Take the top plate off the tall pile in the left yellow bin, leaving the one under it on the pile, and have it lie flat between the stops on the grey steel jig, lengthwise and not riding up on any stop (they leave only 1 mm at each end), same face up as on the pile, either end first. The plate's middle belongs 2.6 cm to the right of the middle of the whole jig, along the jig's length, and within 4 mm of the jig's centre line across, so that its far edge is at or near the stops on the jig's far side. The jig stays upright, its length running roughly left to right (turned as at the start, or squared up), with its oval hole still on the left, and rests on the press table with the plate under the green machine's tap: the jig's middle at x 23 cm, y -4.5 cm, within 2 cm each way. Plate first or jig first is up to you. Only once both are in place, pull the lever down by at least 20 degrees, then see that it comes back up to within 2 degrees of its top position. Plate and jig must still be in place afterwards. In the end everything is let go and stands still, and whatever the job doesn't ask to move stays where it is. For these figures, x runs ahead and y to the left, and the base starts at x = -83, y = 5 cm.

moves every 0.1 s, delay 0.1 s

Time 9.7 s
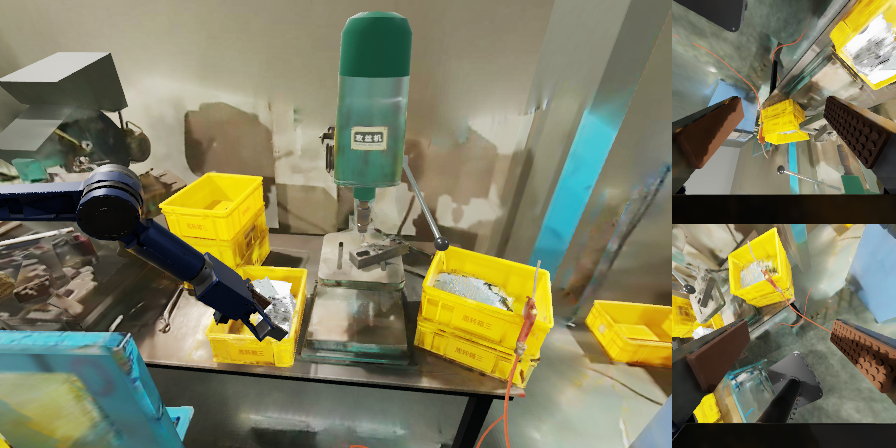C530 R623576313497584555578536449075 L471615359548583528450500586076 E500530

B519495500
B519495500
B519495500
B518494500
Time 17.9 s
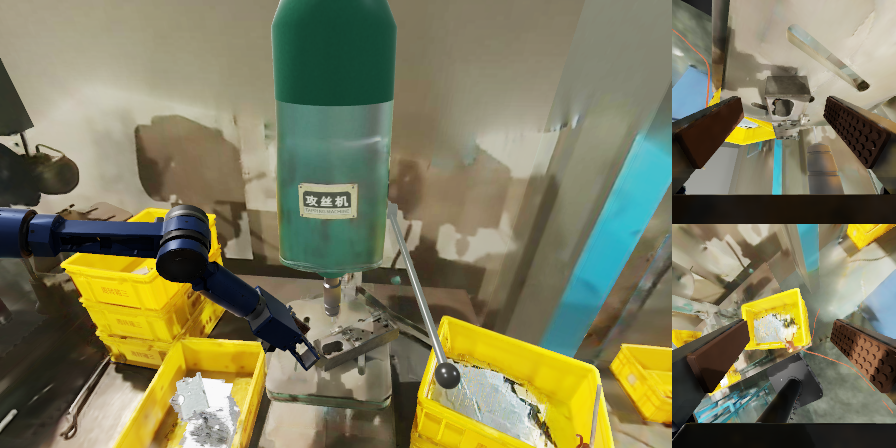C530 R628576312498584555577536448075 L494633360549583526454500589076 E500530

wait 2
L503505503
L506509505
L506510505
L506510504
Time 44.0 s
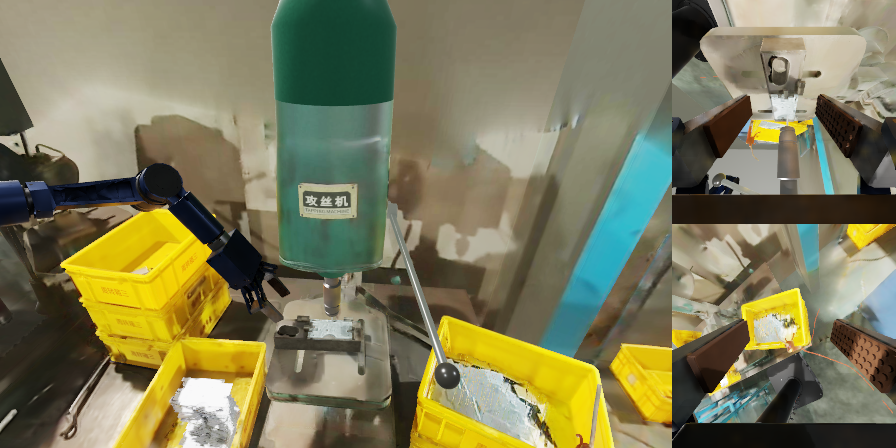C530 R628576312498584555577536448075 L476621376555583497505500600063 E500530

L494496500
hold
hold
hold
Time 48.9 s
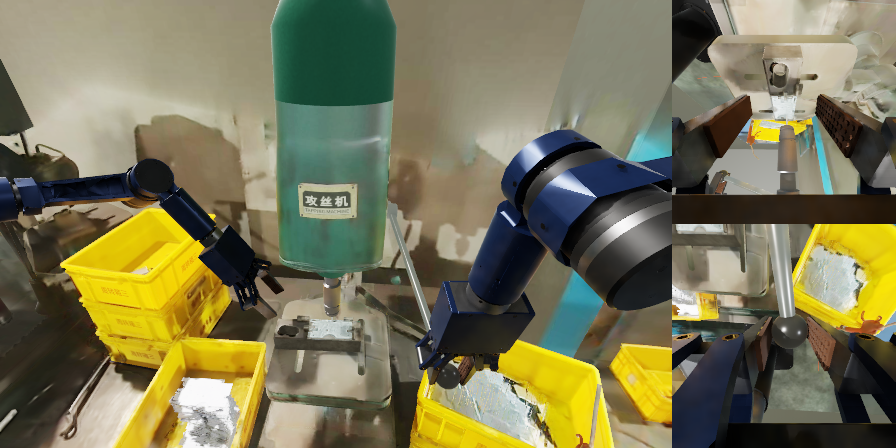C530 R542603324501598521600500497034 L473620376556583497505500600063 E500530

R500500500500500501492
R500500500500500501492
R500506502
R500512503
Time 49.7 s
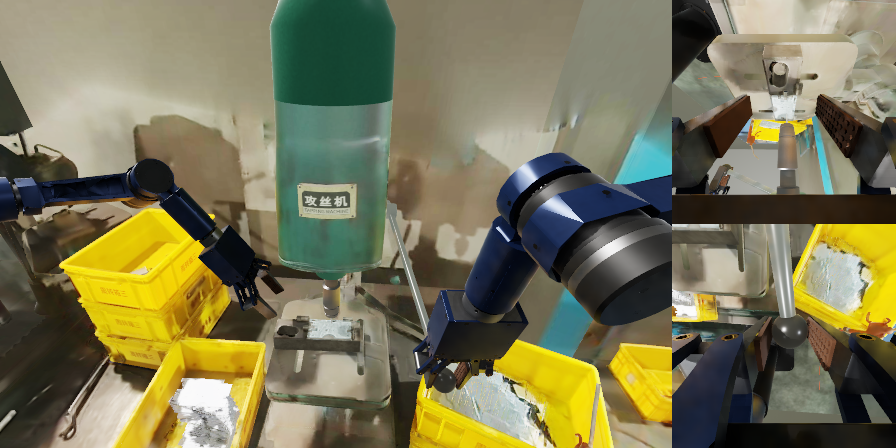C530 R542607325500598521600501497034 L473620376556583497505500600063 E500530

R500513505
R500514505
R501514504
R501512505
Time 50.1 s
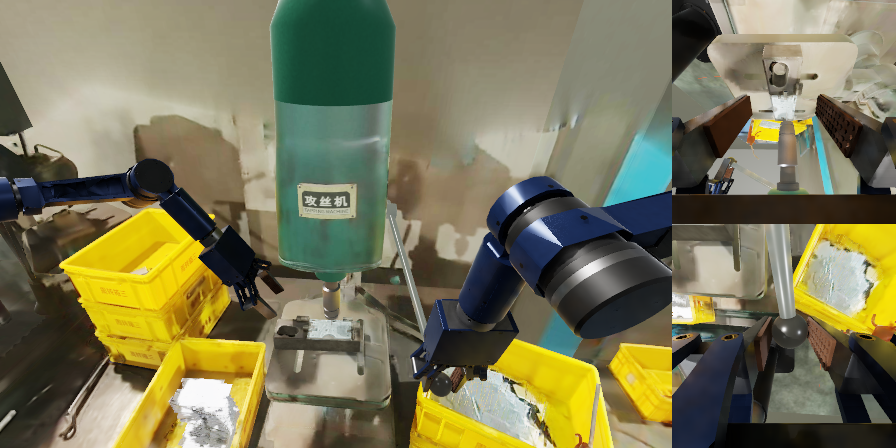C530 R542613327500598521600501497034 L473620376556583497505500600063 E500530

R501512505
R501513505
R501513506
R501513506
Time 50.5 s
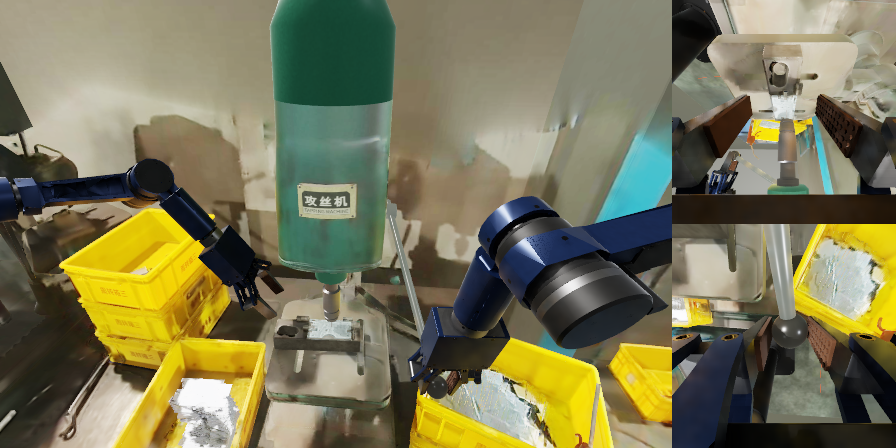C530 R542618330499598521600501497034 L473620376556583497505500600063 E500530

R500508503
R500508503
R501511506
R501512507
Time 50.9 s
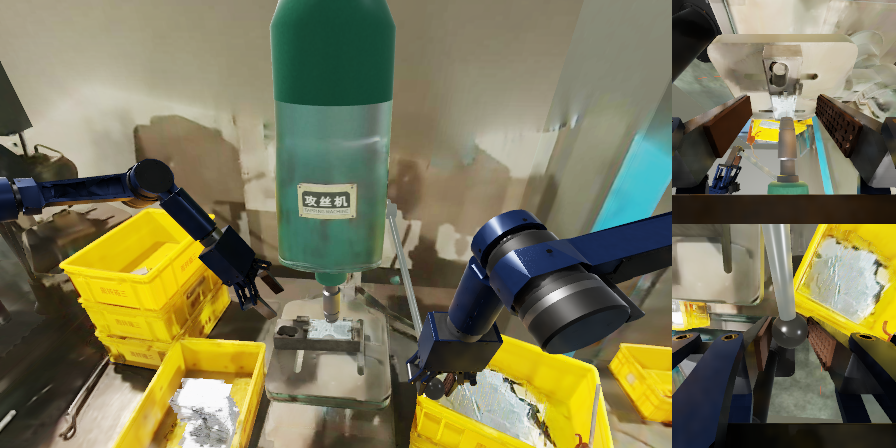C530 R542622332500598521600501497034 L473620376556583497505500600063 E500530

R501512507
R501512506
R501512507
R501512507
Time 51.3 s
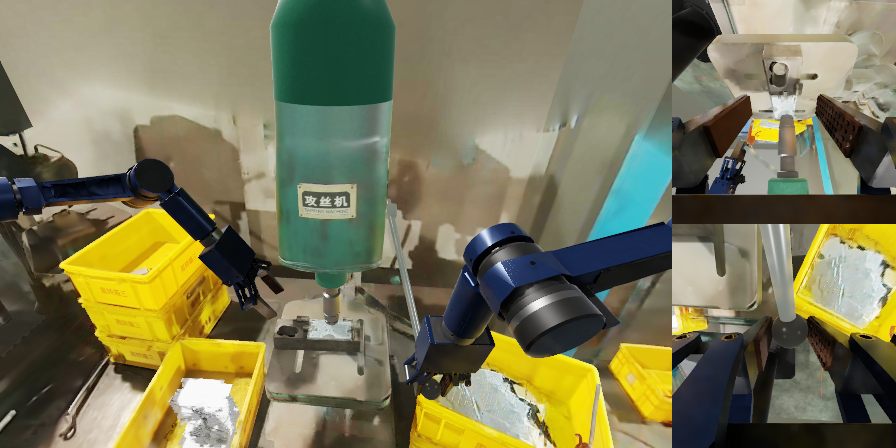C530 R542627335499598521600501497034 L473620376556583497505500600063 E500530

R501512507
R501511508
R501509506
R501509505
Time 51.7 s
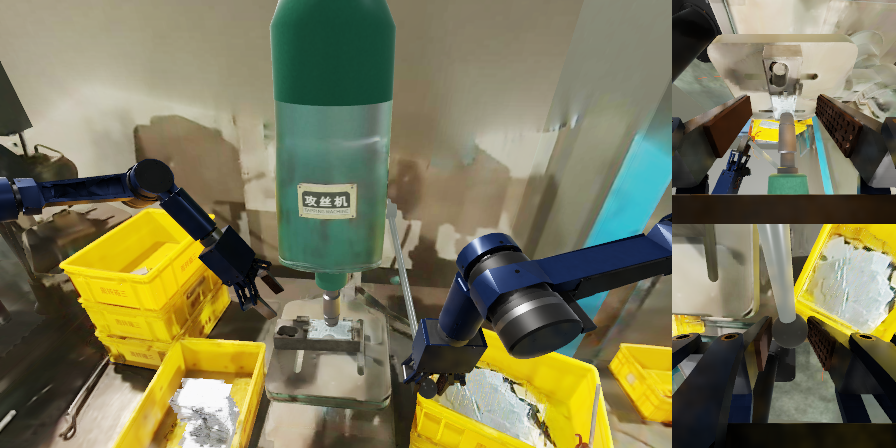C530 R543632339499598521600501497034 L473620376556583497505500600063 E500530

R501510507
R500506505
R500502501
hold
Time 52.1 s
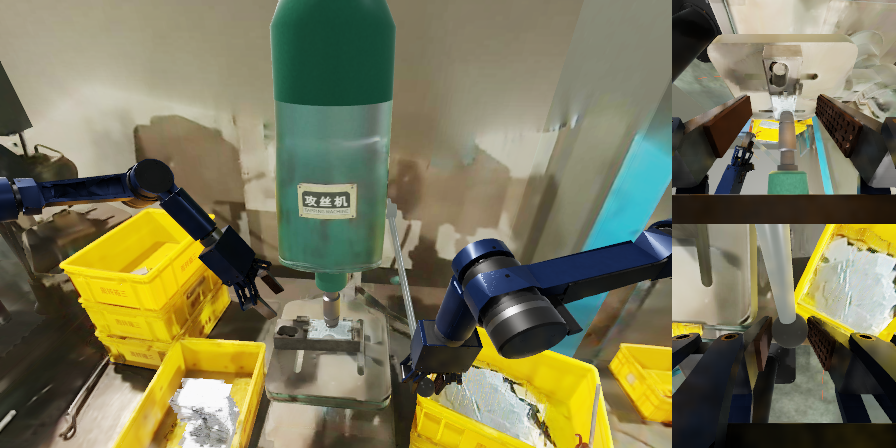C530 R543635341499598521600501497034 L473620376556583497505500600063 E500530

R500494495
R499487490
R499480486
R499474484
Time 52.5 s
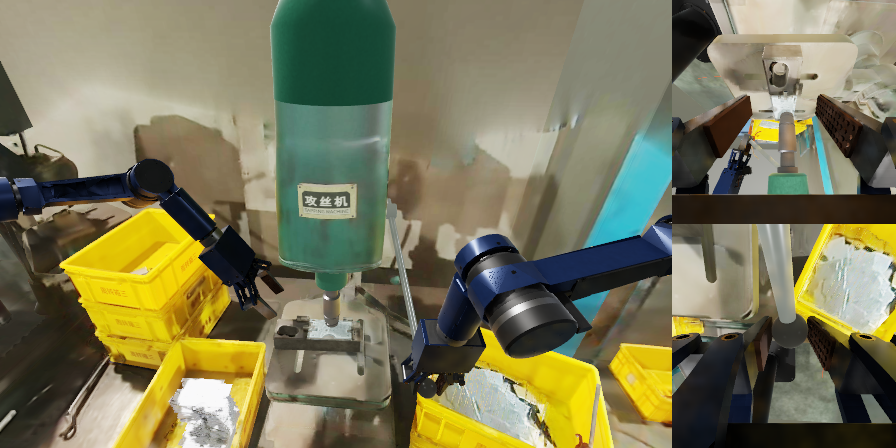C530 R543631338500598521600501497034 L473620376556583497505500600063 E500530

R498469482
R498466482
R498464484
R498463486
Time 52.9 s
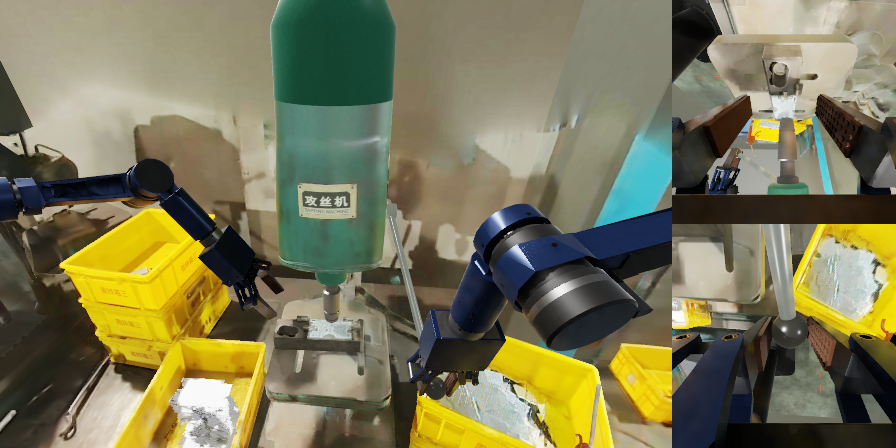C530 R542618330500598521600501497034 L473620376556583497505500600063 E500530

R498468490
R498472492
R499480495
R499486497
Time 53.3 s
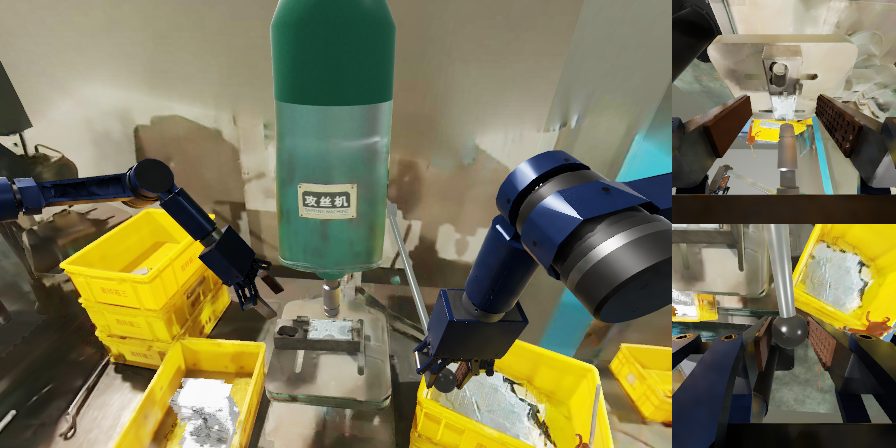C530 R542606325500598521600501497034 L473620376556583497505500600063 E500530

R499493498
hold
hold
hold
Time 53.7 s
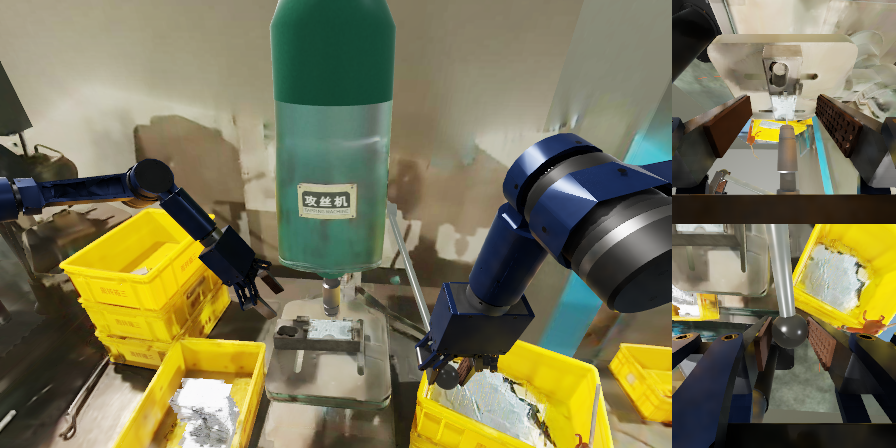C530 R542603324500598521600501497034 L473620376556583497505500600063 E500530

R500500500500500500522
R500500500500500500522
R500500500500500500518
hold
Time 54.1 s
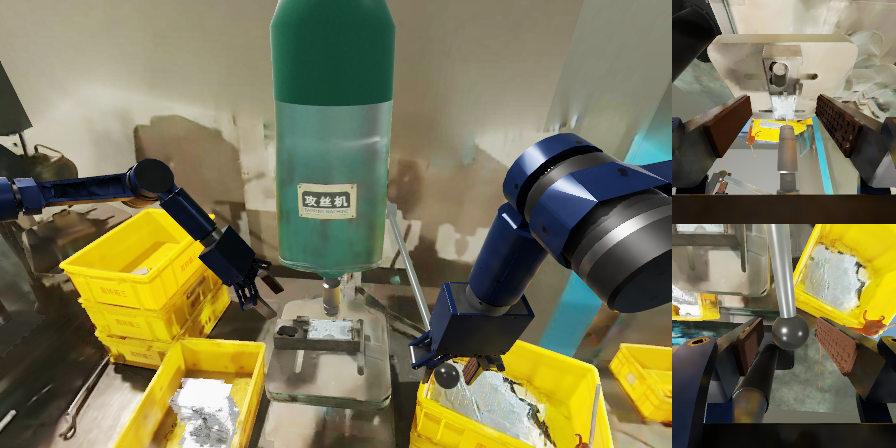C530 R542603324500598521600501497054 L473620376556583497505500600063 E500530

hold
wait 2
R500492499500500500506
R500483497500500500506
R502474494500500500511
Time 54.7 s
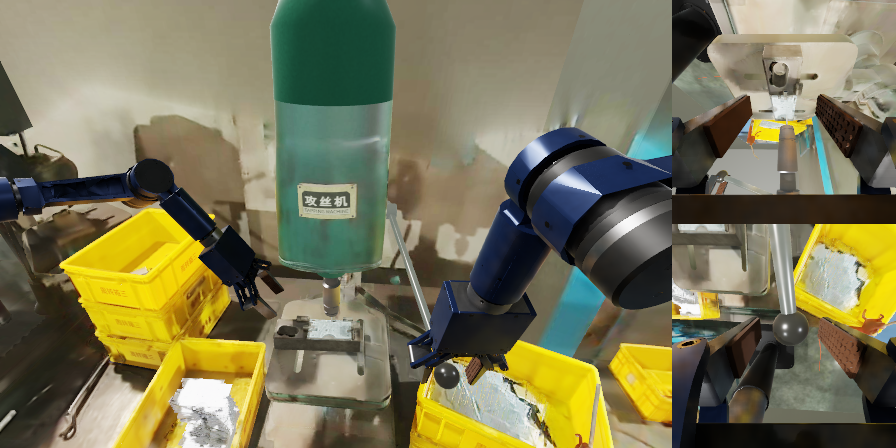C530 R541601323500598521600501497058 L473620376556583497505500600063 E500530

R505468491500500500508
R507471491500500500505
R510474490
R508481492
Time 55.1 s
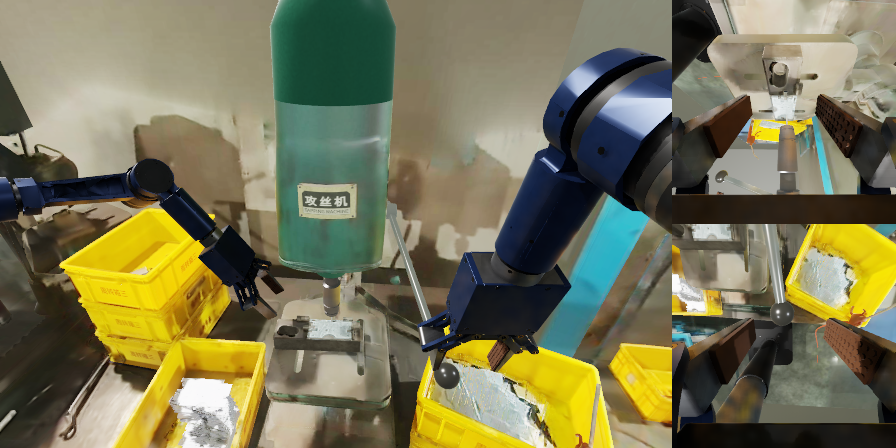C530 R544589319500598520600500497066 L473620376556583497505500600063 E500530

R505486495
R503493498
hold
hold
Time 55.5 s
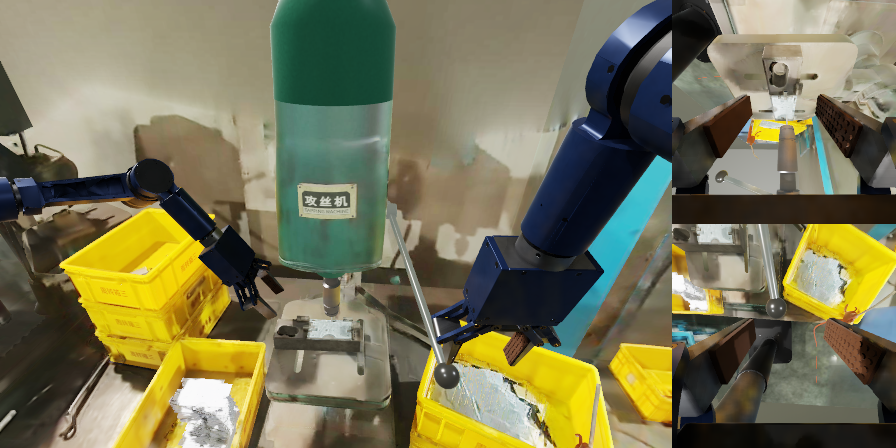C530 R546585317500598520600501497066 L473620376556583497505500600063 E500530

hold
hold
hold
hold
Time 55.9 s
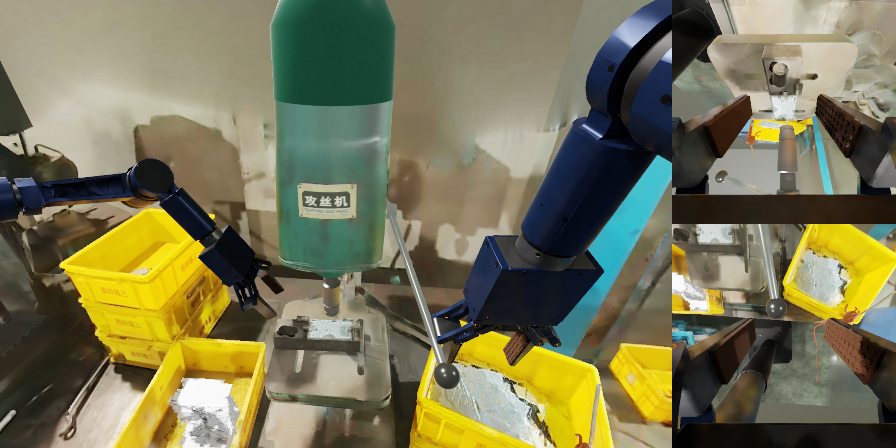C530 R546584317500598520600501497066 L473620376556583497505500600063 E500530

hold
hold
hold
hold
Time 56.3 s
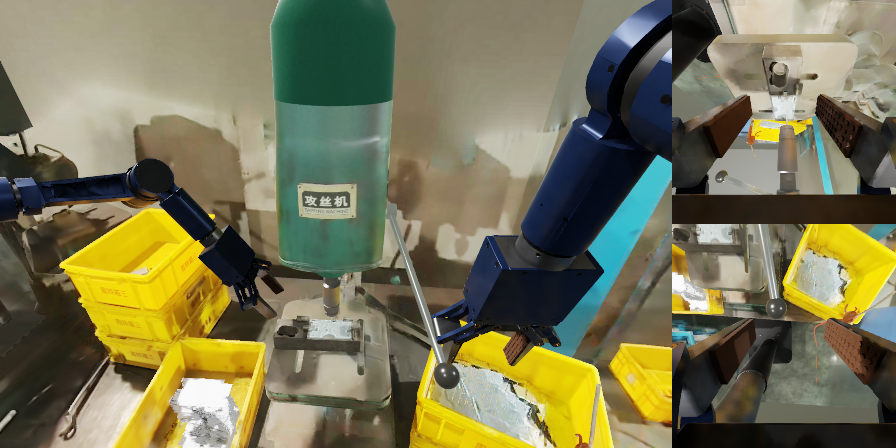C530 R546584317500598520600501497066 L473620376556583497505500600063 E500530

hold
hold
hold
hold
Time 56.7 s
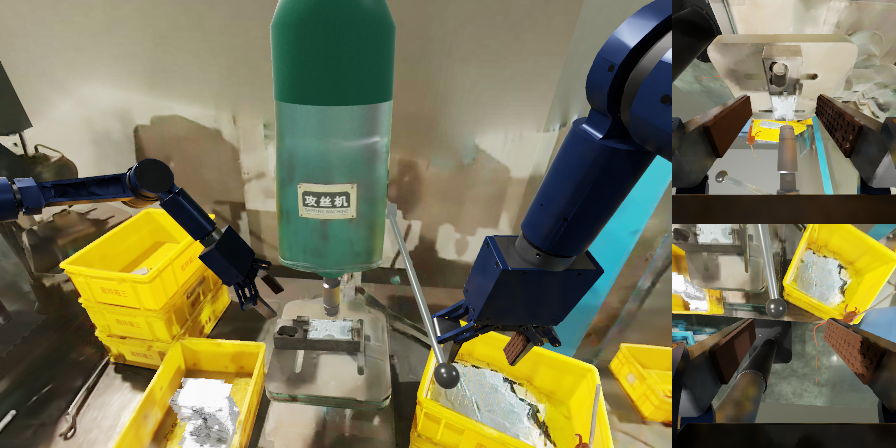C530 R546584317500598520600501497066 L473620376556583497505500600063 E500530

done
